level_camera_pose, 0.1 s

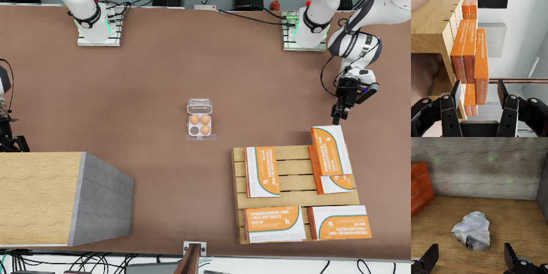R -637 796 146, 20 39 -90, -98 3 -20, 88. L 519 878 362, -37 0 -93, 0 -100 0, 57. Camera 1040, 0 95 32, 100 0 0
R341699286520539410402503480088 L630719341463500407500400500057

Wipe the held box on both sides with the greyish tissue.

R340698287519538409402501480088
